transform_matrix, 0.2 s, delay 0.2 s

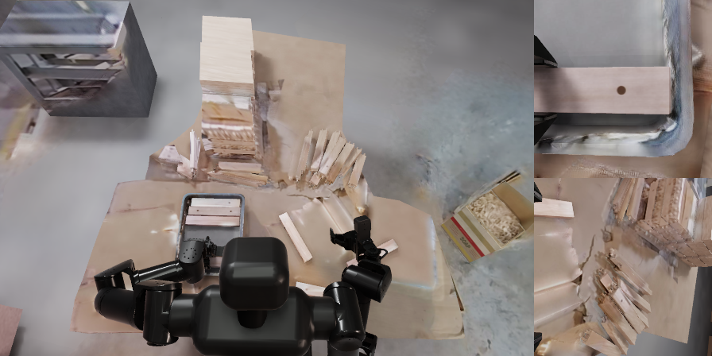R 361 -320 260, 79 25 -56, 30 -96 -1, 107. L 265 214 43, 0 -1 -100, -100 3 0, 42. Camera -89 -27 1428, 48 0 -88, 2 -100 1
right matrix: 0.536 0.295 0.791 0.361 0.157 -0.955 0.251 -0.320 0.829 -0.011 -0.559 0.260; gripper: 0.107
left matrix: -0.033 -0.999 0.003 0.265 -0.999 0.033 -0.006 0.214 0.006 -0.004 -1.000 0.043; gripper: 0.042

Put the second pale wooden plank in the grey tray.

left matrix: -0.031 -1.000 0.001 0.264 -0.999 0.031 -0.008 0.214 0.008 -0.002 -1.000 0.032; gripper: 0.026
